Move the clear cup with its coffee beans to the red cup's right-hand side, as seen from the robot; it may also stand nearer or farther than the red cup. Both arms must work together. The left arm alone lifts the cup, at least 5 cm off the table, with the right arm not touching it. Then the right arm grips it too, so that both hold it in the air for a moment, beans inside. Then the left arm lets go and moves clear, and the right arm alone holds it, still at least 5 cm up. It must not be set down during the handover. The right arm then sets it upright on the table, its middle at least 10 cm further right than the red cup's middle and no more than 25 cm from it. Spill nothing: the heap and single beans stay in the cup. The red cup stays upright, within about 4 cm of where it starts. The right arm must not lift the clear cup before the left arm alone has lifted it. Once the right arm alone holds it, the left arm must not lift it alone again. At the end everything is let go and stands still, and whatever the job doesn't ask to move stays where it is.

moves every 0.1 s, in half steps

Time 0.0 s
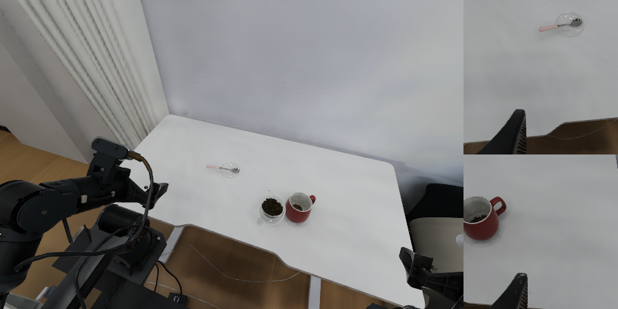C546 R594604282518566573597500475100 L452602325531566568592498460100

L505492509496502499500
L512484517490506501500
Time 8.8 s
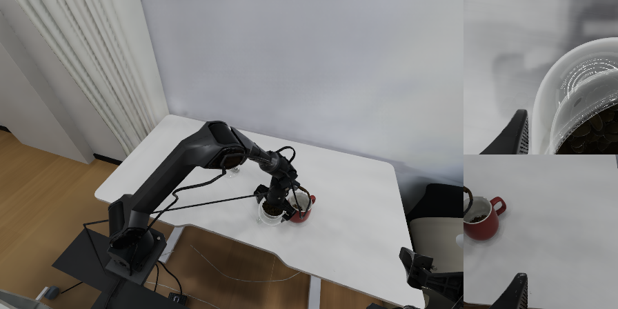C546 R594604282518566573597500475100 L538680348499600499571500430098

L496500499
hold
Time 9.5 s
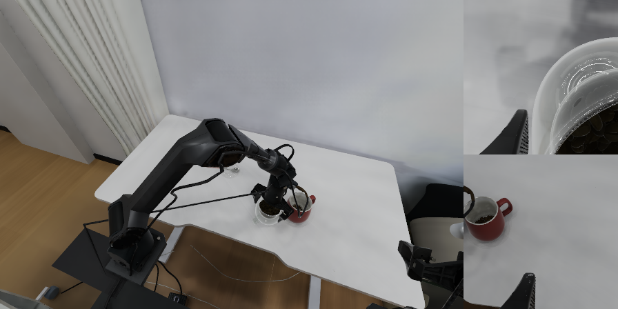C546 R593603287513567573598500482089 L535677347495600498573502432097

R486496564498480501495 L503458503504474494490
R481502566497480499490 L503462503502468495490
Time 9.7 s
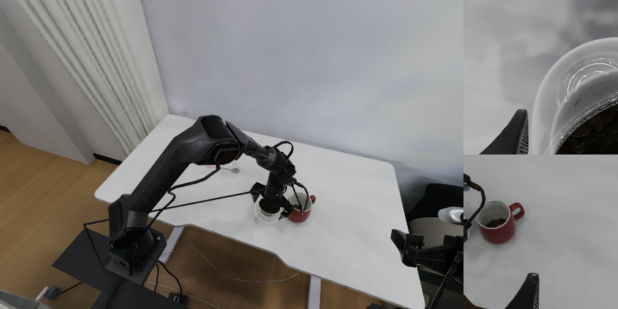C546 R591602291509568573599501488087 L534675347496600498577502436097

R476508572496480499491 L501460502502462495490
R479508560496482499495 L500464500502468495490
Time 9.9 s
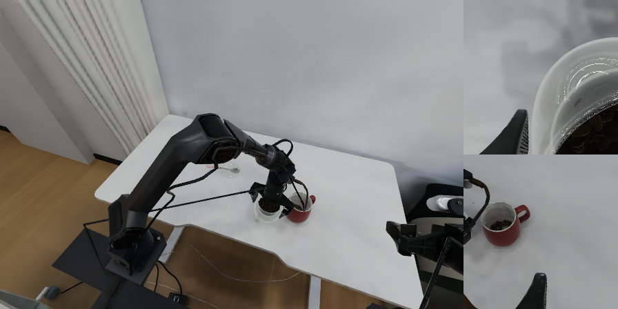C546 R590603298505569572600500493078 L533673347496600498584502445097

R469512562497480499491 L500464500502464495490
R462518566497478499491 L501464502502460495490
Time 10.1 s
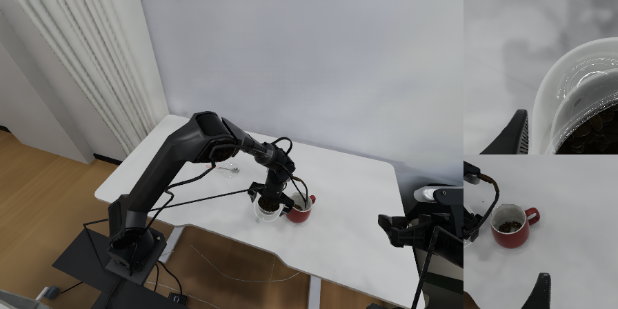C546 R587604302500570571600500500072 L533671347496600498588503453097

R467516556498482501495 L503468501502466495490
R466522554498482501491 L501468502502464495490
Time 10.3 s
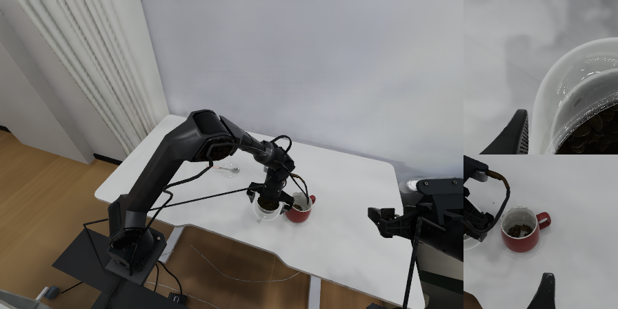C546 R584605307496570571600500505068 L532669347496600499592503462097

R459528557497478499491 L500466500502460495490
R462526547497482499495 L500470500501466496490
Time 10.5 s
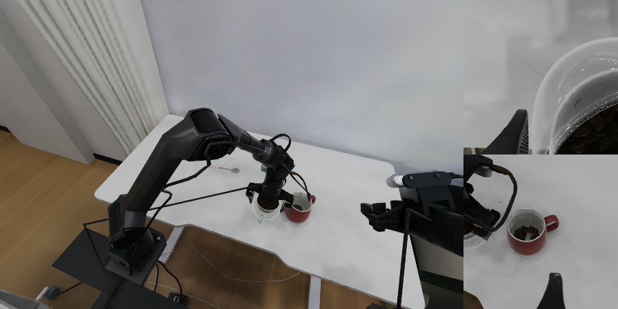C546 R581607312492571570599500511062 L532668347496600499596503471097

R455528546497482499491 L500468500501464496490
R449536548496480499492 L500466500502460495490
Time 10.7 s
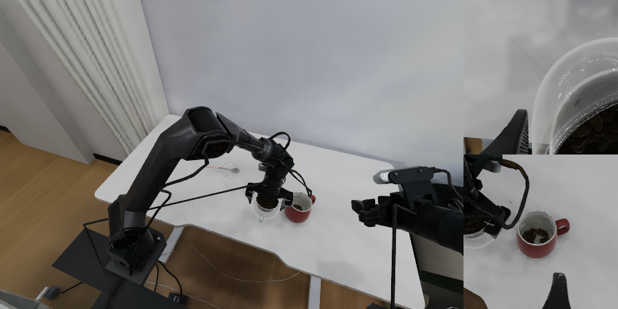C546 R577609315489572568599500516056 L531666347496600499598504479097

R459532540497484499500 L502470499502464495490
R454534537497482499492 L502470499502462495490
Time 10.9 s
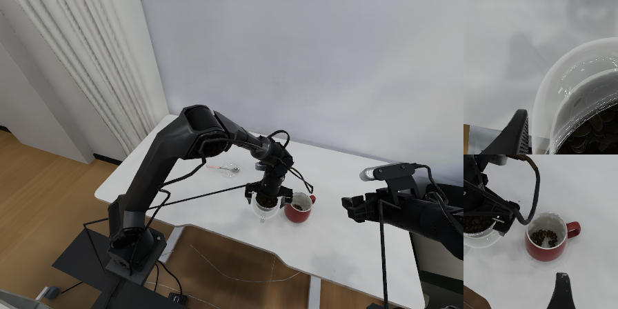C546 R574612318486573567598500520052 L530665346496600499599504489097

R445540536497480499492 L499468498501460496490
R453536529498482501495 L500470500501466496490
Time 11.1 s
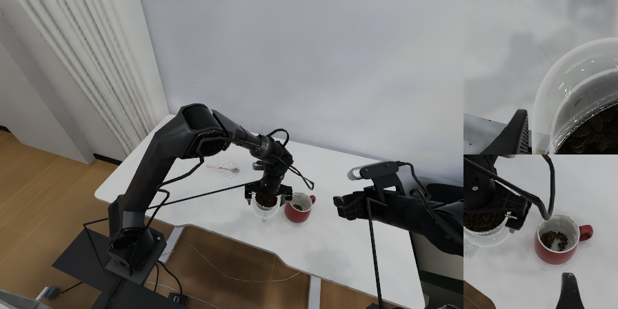C546 R571615320483574565597500525047 L530664346496600499600504497097

R450538526500482500500 L500470500501464496490
R443546524497480499500 L499468498502460495490
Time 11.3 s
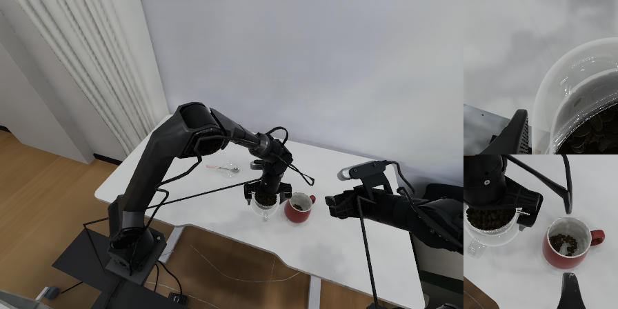C546 R566618323479574564595500531046 L529662347496600499600504508097

R452538519497484499500 L501472497502466495490
R450544515497484499500 L501470497501464496490
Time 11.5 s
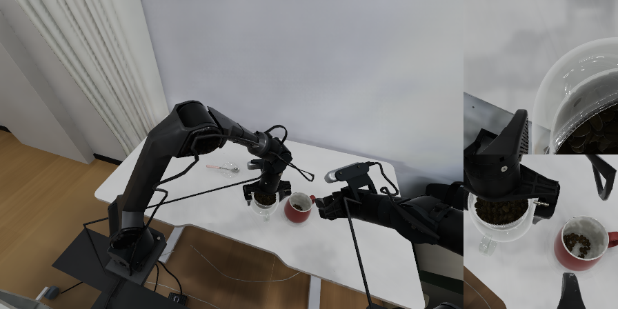C546 R561623324476576561593500536046 L529660346496600499598504518097

R443550514499482498500 L499468498501460496490
R451542511500484500500 L501470497501466496490
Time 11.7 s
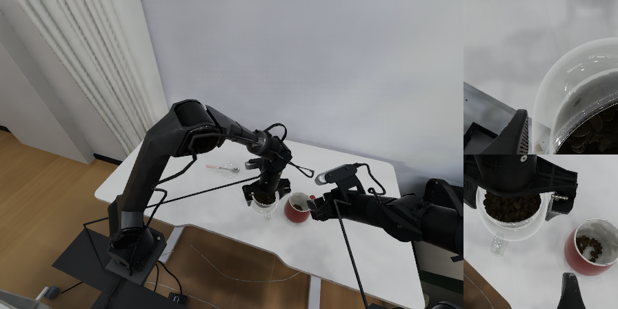C546 R558625325474576560592500539046 L528659346496600499597504524097

R453544506499484498500 L501468497501466496490
R455546503499484498500 L501470497501468496490
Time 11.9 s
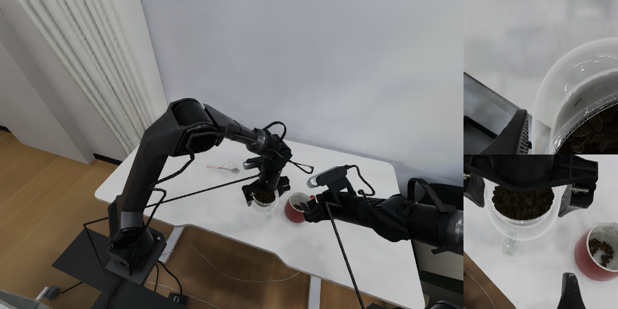C546 R553629326471576558590500544046 L528657346496600499594504534097

R456546501497484499500 L501472497501470496490
R461542497499486498500 L501474497501474496490
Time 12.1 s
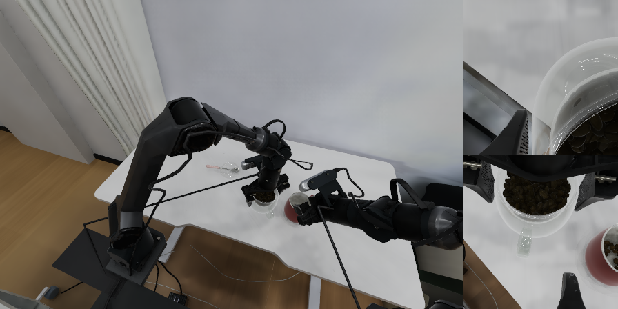C546 R550632326470577557588500547046 L527656346496600499592504540097

R467534497499490498500 L503476497501478496490
R473528497500492500500 L504476499501480496490
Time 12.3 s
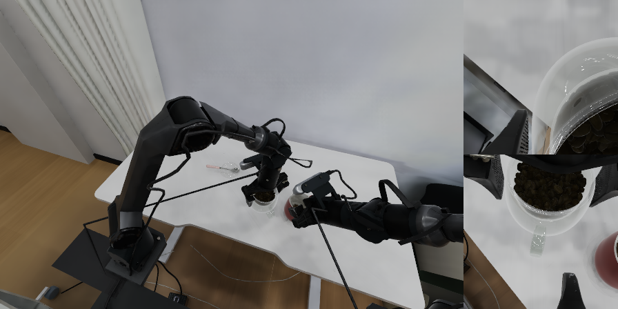C546 R547636326468577555586500550046 L527655346496600499589504546097

R480524497499494498500 L504478499501484496490
R484520497499494498500 L504480499500486494490
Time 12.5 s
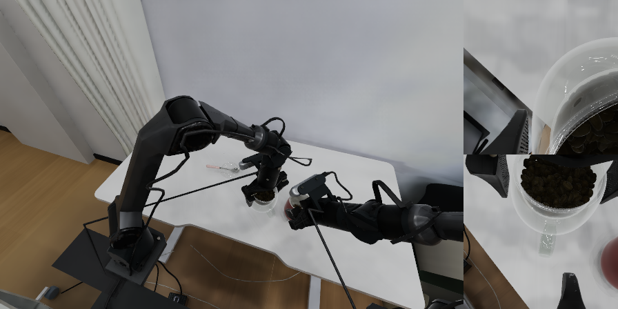C546 R545637326467577554586500552046 L527654346496600499587504549097

R488520496 L506482498500488494490
R488518496500496500500 L506482498501490496490
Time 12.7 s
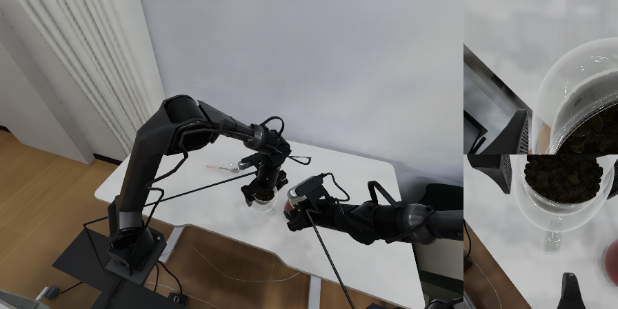C546 R545638326467577554585500552046 L526654346496600499586504551097

R488518496500494500500 L508482497502490495490
R488518496 L508480497501490496490
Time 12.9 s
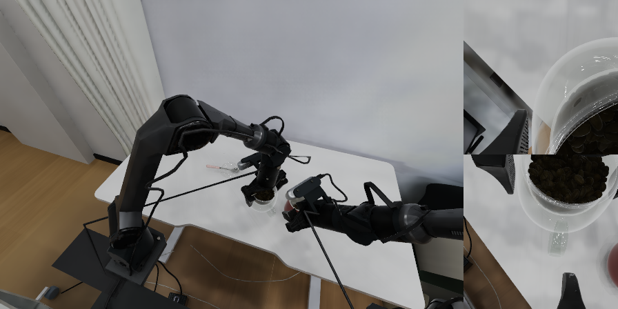C546 R543639326466577554584500554046 L526653346496600499585504553097

R492514494 L508482499502492495490
R496510495 L508484499501496496490
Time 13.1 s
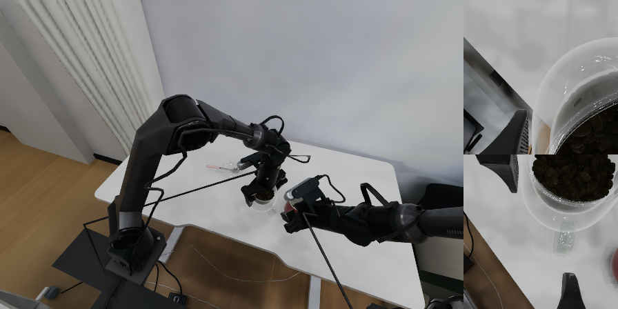C546 R543640326465577553584500554046 L526653346495600499584504554097

R499506496 L510484499502496493490
R501506496 L510486499502498493490
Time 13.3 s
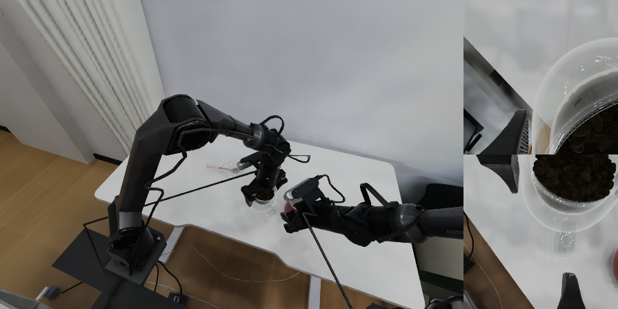C546 R542640326465577553584500554046 L526653346495600499584504554097

R501508496 L510486499502498493490
R501508497 L510488499502498495490
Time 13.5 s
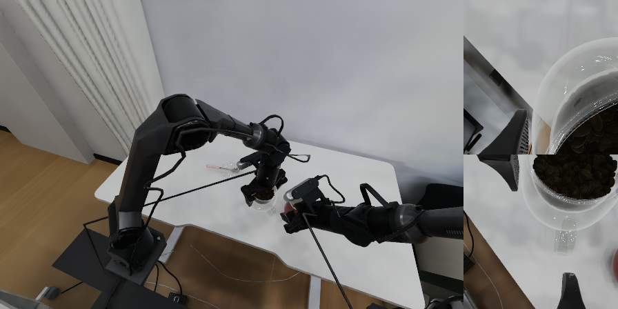C546 R542640325465577553584500555046 L526652346496600499584504554097

R501506497 L510490499
L508494499
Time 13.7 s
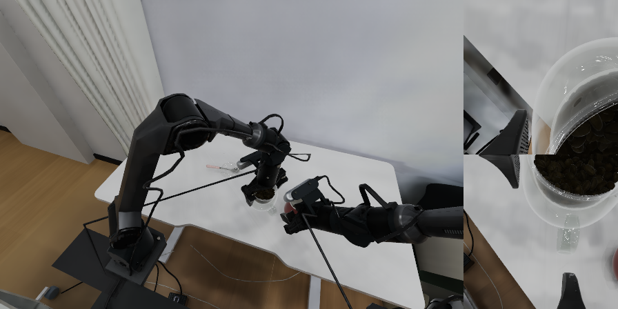C546 R543641325465577553584500555046 L526652346497600499583503555097

L508496499
L506498500
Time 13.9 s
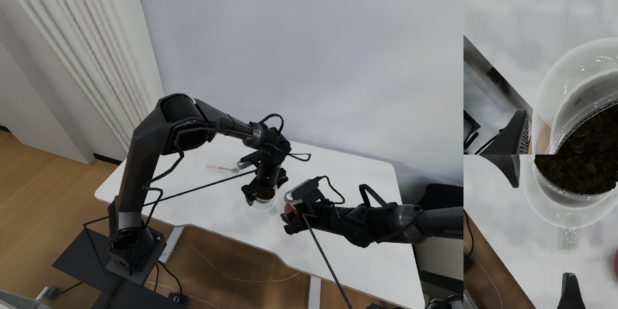C546 R543641325465577553584500555046 L527652346497600499583503555097

L504498501
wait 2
R489512504500496500500 L503498501499490498490
R479524507 L503498501499482498490
